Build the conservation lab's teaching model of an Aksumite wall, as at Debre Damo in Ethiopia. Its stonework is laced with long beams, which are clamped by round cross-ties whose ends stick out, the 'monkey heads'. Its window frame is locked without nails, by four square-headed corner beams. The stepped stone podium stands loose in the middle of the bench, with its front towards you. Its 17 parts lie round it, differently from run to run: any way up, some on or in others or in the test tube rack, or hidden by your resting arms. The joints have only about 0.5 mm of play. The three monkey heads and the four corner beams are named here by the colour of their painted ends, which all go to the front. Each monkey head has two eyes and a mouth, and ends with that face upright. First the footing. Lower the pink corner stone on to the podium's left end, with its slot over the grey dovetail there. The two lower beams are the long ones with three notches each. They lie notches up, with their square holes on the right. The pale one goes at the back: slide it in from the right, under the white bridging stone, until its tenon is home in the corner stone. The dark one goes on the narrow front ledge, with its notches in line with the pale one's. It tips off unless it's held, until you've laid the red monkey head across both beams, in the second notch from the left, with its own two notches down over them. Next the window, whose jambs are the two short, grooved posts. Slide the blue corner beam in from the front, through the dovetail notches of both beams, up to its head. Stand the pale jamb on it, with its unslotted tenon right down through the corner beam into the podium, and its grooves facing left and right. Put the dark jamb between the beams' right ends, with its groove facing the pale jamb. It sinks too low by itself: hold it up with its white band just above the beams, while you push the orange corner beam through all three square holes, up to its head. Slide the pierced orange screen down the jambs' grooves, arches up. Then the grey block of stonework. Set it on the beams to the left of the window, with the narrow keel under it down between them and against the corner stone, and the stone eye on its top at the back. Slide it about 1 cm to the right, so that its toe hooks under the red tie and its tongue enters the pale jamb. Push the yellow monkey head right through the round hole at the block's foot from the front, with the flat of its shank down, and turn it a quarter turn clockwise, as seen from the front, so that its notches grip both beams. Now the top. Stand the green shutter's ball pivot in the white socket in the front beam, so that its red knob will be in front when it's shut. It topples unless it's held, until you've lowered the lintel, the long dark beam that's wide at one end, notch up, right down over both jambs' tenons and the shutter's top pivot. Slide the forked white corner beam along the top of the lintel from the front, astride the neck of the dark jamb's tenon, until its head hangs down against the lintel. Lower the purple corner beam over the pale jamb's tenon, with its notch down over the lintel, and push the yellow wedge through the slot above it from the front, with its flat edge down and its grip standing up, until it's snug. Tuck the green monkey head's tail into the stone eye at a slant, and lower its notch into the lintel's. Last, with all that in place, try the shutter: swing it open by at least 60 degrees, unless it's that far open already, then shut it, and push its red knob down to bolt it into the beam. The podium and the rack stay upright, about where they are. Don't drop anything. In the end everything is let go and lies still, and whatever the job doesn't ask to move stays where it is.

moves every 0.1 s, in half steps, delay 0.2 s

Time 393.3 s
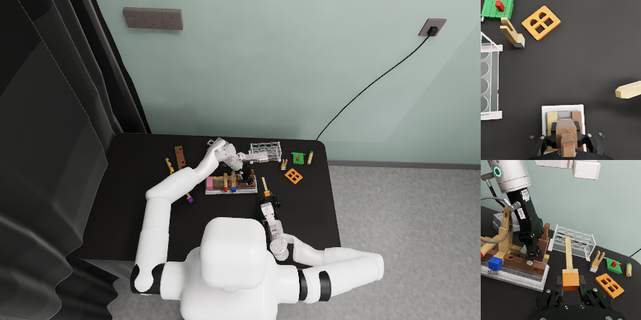C557 R541791392487517598594471517022e621751308 L524804421550587504508500400024e439733359

R459554489472512519490e461554495
R465548492475510517490e464552487
R477536493480508513490
R480530498485508510490
